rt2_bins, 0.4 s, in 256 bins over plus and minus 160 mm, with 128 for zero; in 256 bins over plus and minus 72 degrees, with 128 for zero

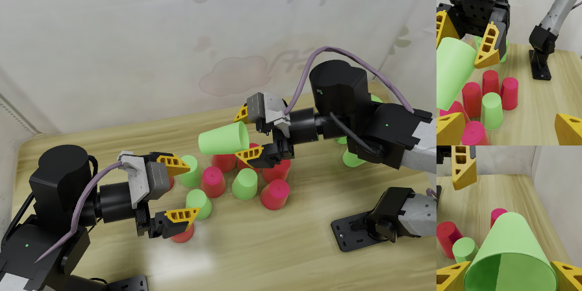R 206 -38 204, 23 89 -40, 97 -23 5, 58. L 131 77 222, -1 -97 -25, -100 -2 10, 69. Camera -5 61 713, 37 -10 -92, -25 -97 0

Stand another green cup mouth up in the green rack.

0 132 68 119 74 132 127 126 116 124 114 174 151 150 53
